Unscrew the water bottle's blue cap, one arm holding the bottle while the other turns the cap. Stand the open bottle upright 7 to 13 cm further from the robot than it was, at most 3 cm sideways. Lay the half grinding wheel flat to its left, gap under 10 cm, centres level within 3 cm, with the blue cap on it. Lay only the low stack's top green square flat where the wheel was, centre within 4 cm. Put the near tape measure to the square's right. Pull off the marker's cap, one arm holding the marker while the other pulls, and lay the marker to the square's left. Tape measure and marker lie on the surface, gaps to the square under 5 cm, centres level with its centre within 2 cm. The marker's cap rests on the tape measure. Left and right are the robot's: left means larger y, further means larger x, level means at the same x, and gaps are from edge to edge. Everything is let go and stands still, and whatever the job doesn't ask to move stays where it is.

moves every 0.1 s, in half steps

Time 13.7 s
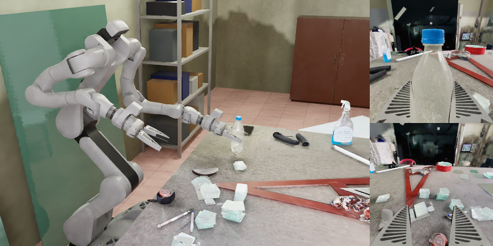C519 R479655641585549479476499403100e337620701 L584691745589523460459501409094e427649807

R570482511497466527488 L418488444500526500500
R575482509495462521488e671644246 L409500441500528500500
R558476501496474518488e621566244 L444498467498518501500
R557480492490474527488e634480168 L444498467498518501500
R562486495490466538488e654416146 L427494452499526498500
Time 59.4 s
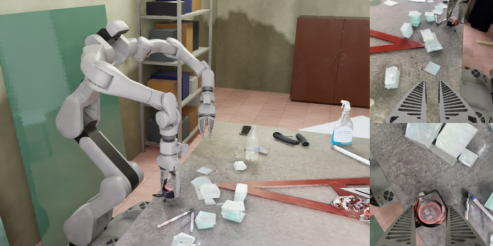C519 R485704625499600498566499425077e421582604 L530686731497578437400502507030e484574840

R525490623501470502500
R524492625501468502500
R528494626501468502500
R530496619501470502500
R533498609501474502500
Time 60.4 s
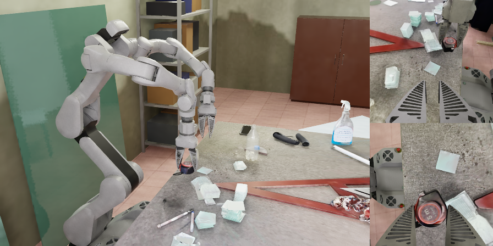C519 R506703680500600497593499464077e460583629 L530686731497578437400502507030e484574840

R544506569500482500500
R530526536500490500500
R520540514
R508542499
R504534501
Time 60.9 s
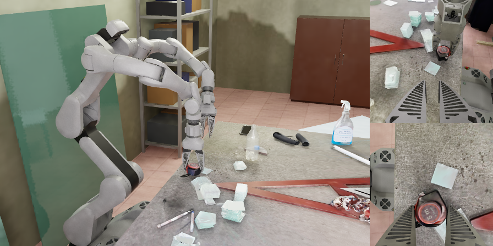C519 R513709685501600497595499470077e465586638 L530686731497578437400502507030e484574840

R500526500
R498520501
R496512501
R496508501
R498504501
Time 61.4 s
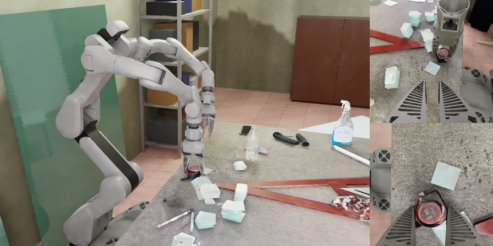C519 R513713686500600498595499470077e465589639 L530686731497578437400502507030e484574840

hold
hold
hold
R500500500500500500516
R500500500500500500516
R500500500500500500511
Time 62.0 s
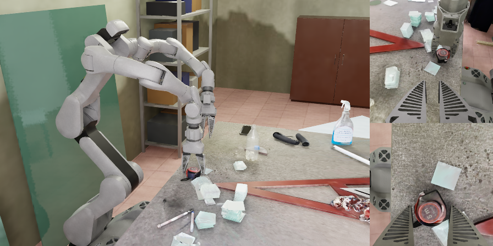C519 R513713686500600498595499470089e465589639 L530686731497578437400502507030e484574840

hold
hold
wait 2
R500484500
R500468500
R501444491500500500494
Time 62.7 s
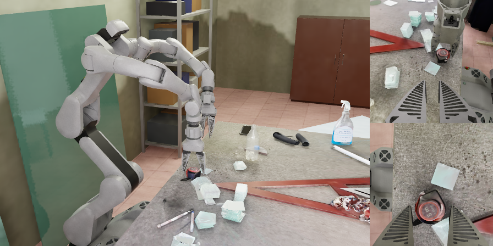C519 R513711686501600497596499471091e465588638 L530686731497578437400502507030e484574840

R501428485501500502494
R506436445500498500488
R512452409500496500488
R516464379499494498488
R521464374501494497488
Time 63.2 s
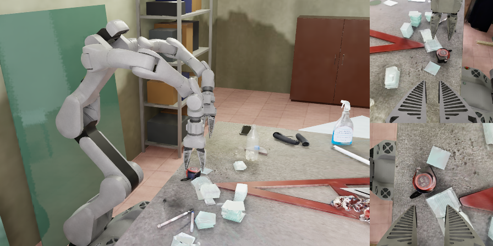C519 R514699666499600497597500476067e458574627 L530686731497578437400502507030e484574840

R519468370501494497488
R521468369501494497488
R514472367503494497488e436492444
R510478367502494495488e430502446
R497490365504496494488
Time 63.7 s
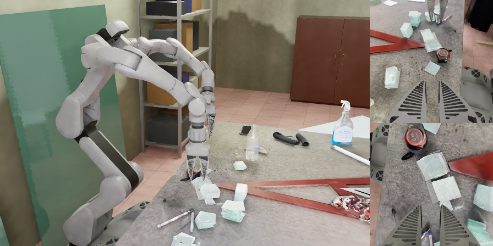C519 R516694633502600498599498483042e444570614 L530686731497578437400502507030e484574840

R493494367506494494488
R488498366507494491488
R482502366507494489488
R476508368509494488490
R473514370509494488495e438550482
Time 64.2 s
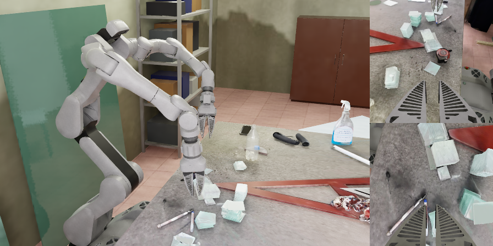C519 R514694600511599504599489491020e428574606 L530686731497578437400502507030e484574840

R468522375509494488500e456558490
R458532383507496491500
R470538411504498494500
R482542438503498497500
R494536470
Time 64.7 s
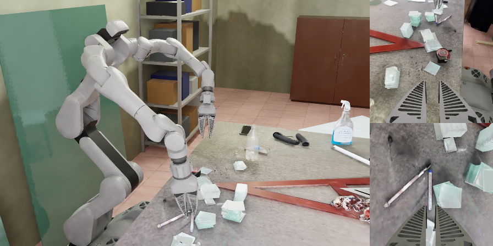C519 R507701577516598508599484494020e426587607 L530686731497578437400502507030e484574840

R495526487
R502512499
R505504502
R508498506
R508498506
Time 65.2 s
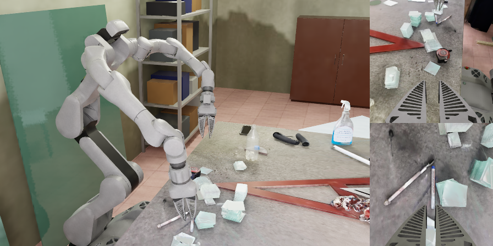C519 R506704575516598509599485494020e428591608 L530686731497578437400502507030e484574840

R508496504
R509496501
R507496502
R508496504
R508496504
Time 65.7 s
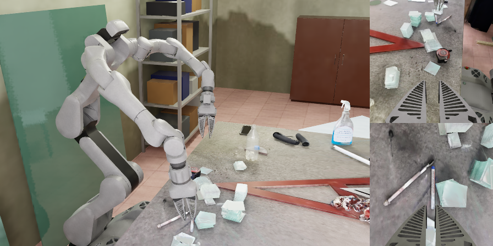C519 R506704575516598509599485494020e428591608 L530686731497578437400502507030e484574840

R507496502
R508496504
R508496504
R507498502
R507498502
R505498502
R504498505
R504498505
R504496501
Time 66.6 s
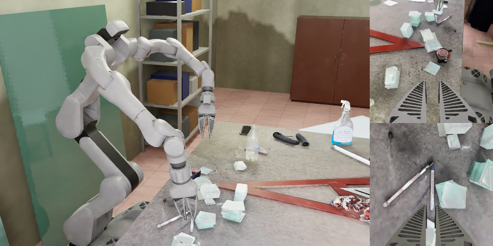C519 R507704576516598509599484494020e428591608 L530686731497578437400502507030e484574840

R505496496
R505498496
R504498499
R504498505
R504498505
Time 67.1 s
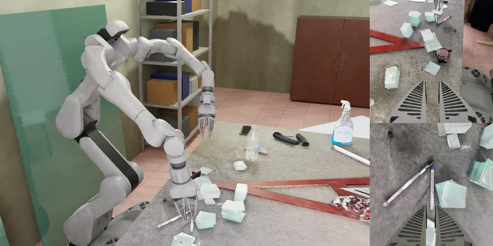C519 R507704576516598509599484494020e428591608 L530686731497578437400502507030e484574840

R504498499
R503498497
R504498499
R504498501
R504498499
R503502497
R505506496
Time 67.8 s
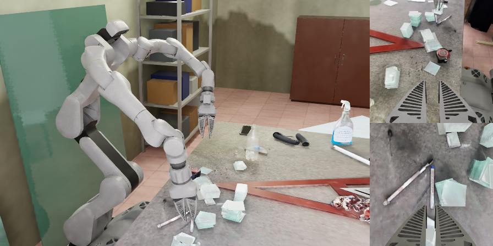C519 R507704575516598509599484494020e428591608 L530686731497578437400502507030e484574840

R506508498499500498500
R504510499e497504499
R501510496499500498500
R502512495
R501510497499500498500
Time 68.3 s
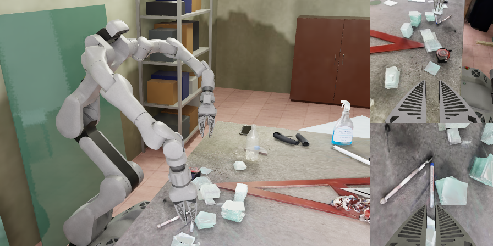C519 R507706573517598508598483494020e429594609 L530686731497578437400502507030e484574840

R503510501e495502498
R501510497
R502510493499502498500
R504510501e496506499
R505508502
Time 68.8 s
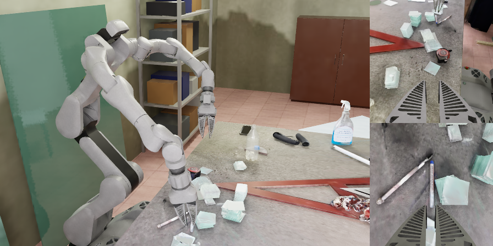C519 R507709573519598508598482494020e430595610 L530686731497578437400502507030e484574840

R505510502
R506512504
R504510505e499508503
R504510505e498508501
R505510502
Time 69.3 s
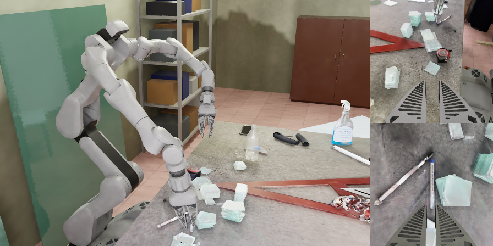C519 R508711573519598507598482494020e432599612 L530686731497578437400502507030e484574840

R508510504e499514504
R504510505e496510501
R504510505e497510503
R508510506e498514505
R504510505e498512505
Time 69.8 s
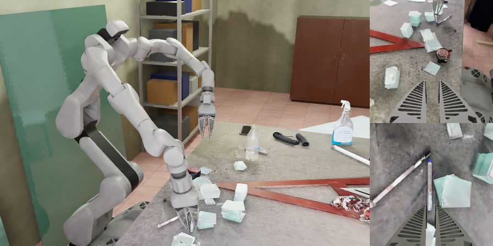C519 R510713574520598507598481494020e434603615 L530686731497578437400502507030e484574840

R494512502e497510503
R494512500e497508503
R492510496e495502498
R490508495e494496494
R490506495e490490491
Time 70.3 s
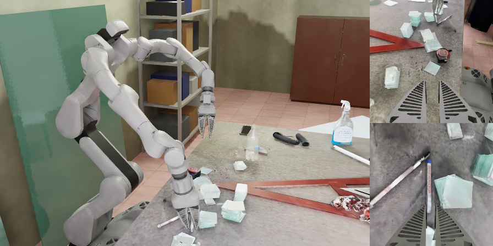C519 R510714574520598508598480494020e435607617 L530686731497578437400502507030e484574840

R490506497e489484487
R490506497e488482485
R490506497e488480483
R508496497e493478486
R508496497e493480486
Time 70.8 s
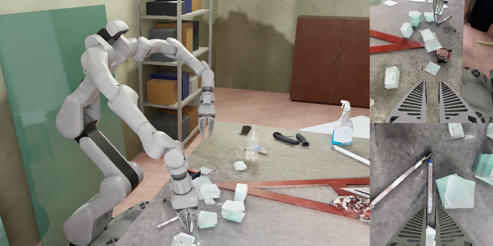C519 R509715574520598508598481494019e435607617 L530686731497578437400502507030e484574840

R497502497e490480484
Re490480484
Re490478484
Re490478484
R503500501500500500492
R503500501500500500492
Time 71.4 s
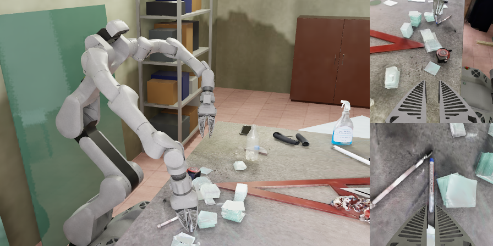C519 R509715574519598507598482494015e435607618 L530686731497578437400502507030e484574840

R500500500500500500489
R500500500500500500492
R500500500500500500493
R500500500500500500495
R500500500500500500495
R496486495
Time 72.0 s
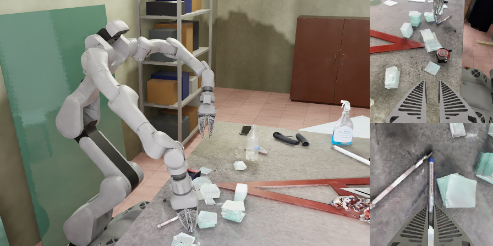C519 R509715574519598507598481494009e435607618 L530686731497578437400502507030e484574840

R493472492
R497454497
R499442503
R514442533499506496491
R527452563499506496491
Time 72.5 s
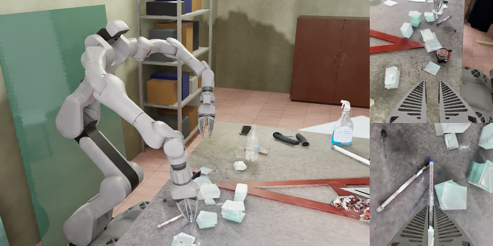C519 R509706580519598508598482493009e424594608 L530686731497578437400502507030e484574840

R532460590497506499491
R537460604497506499491
R538462612499506498491e488490496
R534466613500506500491e500500500
R520484616499508503491
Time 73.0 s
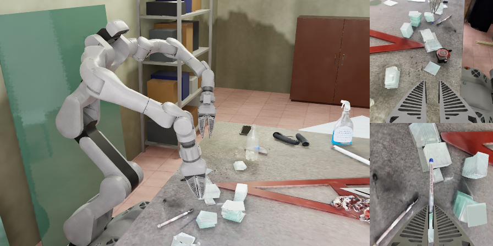C519 R518697607520598506597481488009e420588605 L530686731497578437400502507030e484574840

R518488621499508503491
R525484629500506500491
R524484627499506498491
R517490630499506498491e543520519
R510496630500506500491e549530525
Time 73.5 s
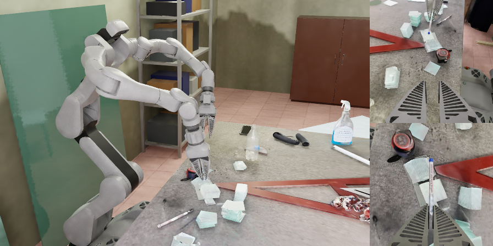C519 R524693639521598505596480481009e430589609 L530686731497578437400502507030e484574840

R496514631501506502491
R495514634501506502491
R499508634500506500491 L501506491496504501500
R499508634500506500491 L502512482494508502500
R496510627499506503491 L503524467489514504500
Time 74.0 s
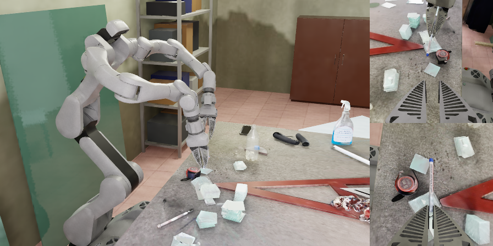C519 R524694668521598504595480475009e443596618 L531687729495577436401502510030e485575839

R496512618499504503491 L502532453482518504500
R498512594 L502532453484518503500
R495512576 L500528458486516503500e525560468
R496510548 L500518470490512501500e513546476
R498508530 L486526484495508504500
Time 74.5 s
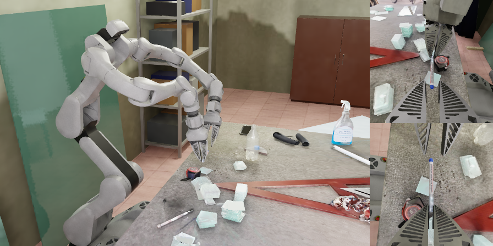C519 R524697690520598503595481474009e454604632 L532693719484568428403502524030e492587831

R498504511 L493512492
L497504497
hold
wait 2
L498510494
L495518487
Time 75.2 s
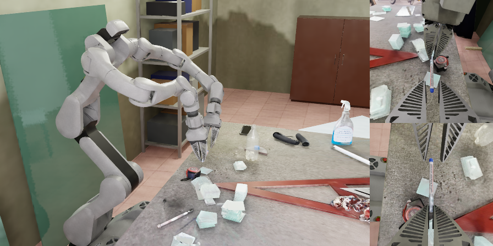C519 R524697691520598503595481474009e455604633 L531695718483567428403502525030e493589830

L494524479
L494526477
L494524477
L494524479
Re506484498 L498518484
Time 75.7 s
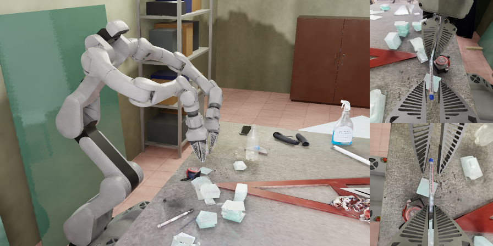C519 R523697691520598503595482473009e455604633 L529700712482567428403502525030e495593827

Re508482497 L497514486
R509494497 L500508494500498500492
R508496497 L499504498500498500492
L502502499500500500484
L502502499500500500486
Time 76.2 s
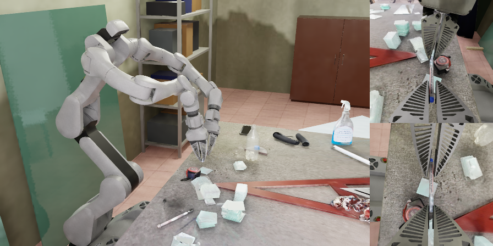C519 R524697691520598503595481473009e456602632 L529702711483567428403502525013e495594826

L500500500500500500490
L500500500500500500492
L500500500500500500495
L500500500500500500495
R499500492
R497500484
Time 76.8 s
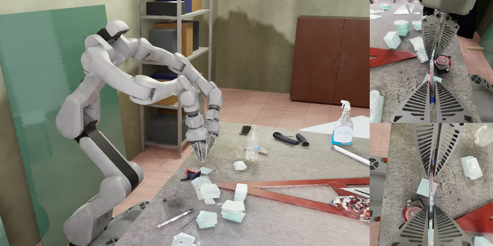C519 R524697691520598503595481474009e455602631 L529702711483567428403502525010e495594826

R494500477
R493502469
R492502458
R491500457e482472466
R492498465e485472471
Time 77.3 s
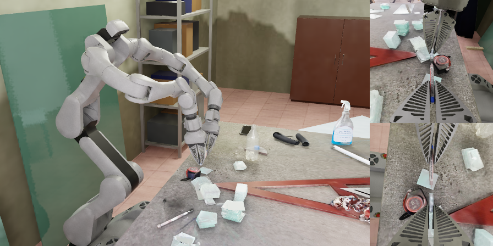C519 R522698683520598503595482474009e452599626 L529702711483567428403502525010e495594826

R498494475
R500496489
R497500497
hold
hold
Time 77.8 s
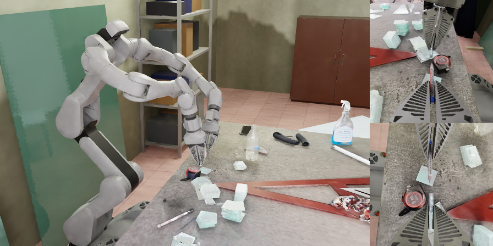C519 R521697680520598503595481474009e450597624 L529702711483567428403502525010e495595826

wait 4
R485506505 L507504508
R471510508 L517508517
R455518512 L532518535
R450522514 L541526549
R459526510 L546532558
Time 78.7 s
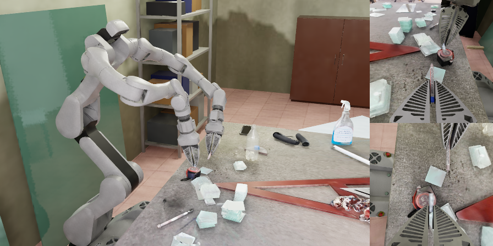C519 R513700683521598503595481474009e448601623 L536705719483567428403502524010e496596824

R476526504 L546534558
R490522501e502496499 L531540540
R496520499e506490500 L516546520
R509508501 L500544506
R507504502 L494538502
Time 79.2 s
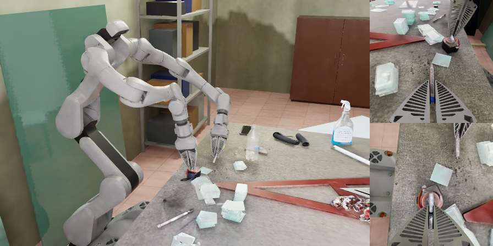C519 R511705683520598503595481473009e447602623 L543714726484567428403502524010e498601819

L493528498
L492522501
Re510480499 L492516501
Re512476498 L492514503
R506496500 L494510502
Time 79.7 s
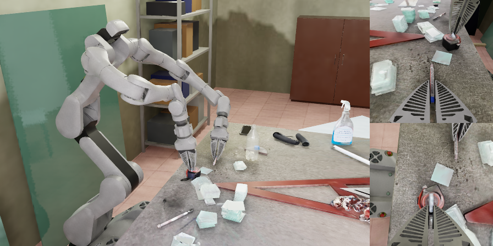C519 R511706683520598503595482473009e448599623 L543717726484567427403502524010e498603816

R506496500 L494508502
R504498501 L494508502
L492506503
L492506503
L494506502
L494506502
L494506502
L494506502
L494506502
L495506504
L495506504
L496504501
L496504501
L496504501
L496504501
L496504501
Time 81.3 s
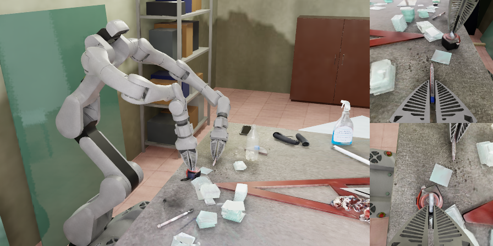C519 R511705683520598503595481474009e449599623 L543718726483567428403502524010e498603816

L496504501
hold
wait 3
R500500500500502500515 L500500500500500500515
R500500500500502500515 L500500500500500500515
R502500499500500500514 L500500500500500500512
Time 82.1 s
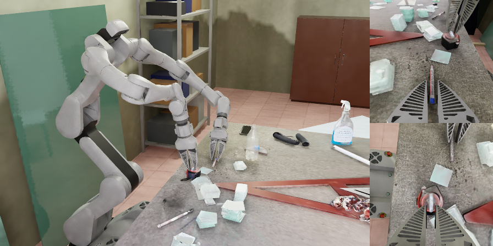C519 R511705683520598503595482473020e449599623 L542718726483567428403502525021e498604816

hold
hold
hold
hold
R501484497 L501488502
R499468498 L502476506
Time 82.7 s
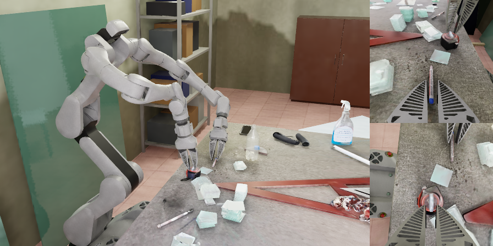C519 R511705683520598503595482474023e449598623 L542718726483567428403501525022e498603816

R495450485 L505456515
R488442472 L509440518
R482442443 L508432533
R476448420e445426441 L506430547
R481458418e441430447 L506440547
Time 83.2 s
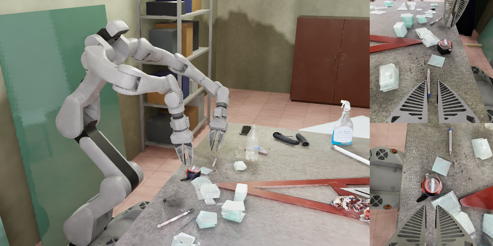C519 R506694674518598503595483474023e443588615 L541705733482567428403501525022e495595825

R493456432 L506450540
R497468456 L505466526
R499480473 L505476515
R502490487 L504484505
R502496495 L506488500
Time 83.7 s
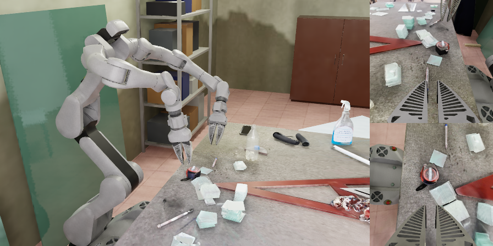C519 R504688664519598503595482473023e434580609 L541699739482568428403501525022e493590830

L506492498
L505492496
L505492496
L505492496
L506492498
L506492498
L506492498
L505492496
L505492496
L506494498
L506496498
L504496499
L503496497
L503496497
L503496497
L503496497
L503496497
L504496499
